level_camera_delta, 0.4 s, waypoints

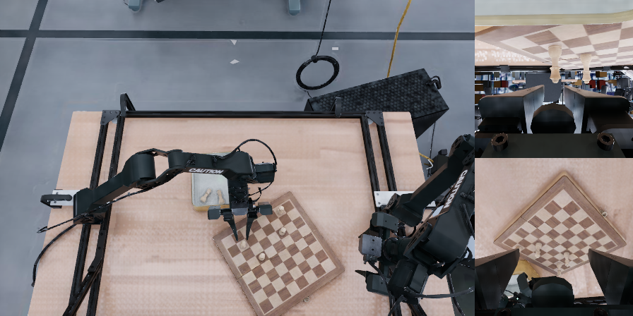R 307 867 107, -37 93 9, -22 0 -97, 79. L 12 985 173, 8 44 -89, 100 -2 8, 24. Camera 1069, 0 92 39, 100 0 0

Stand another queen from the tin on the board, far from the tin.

R500500500500500500501 L481495570548516487501
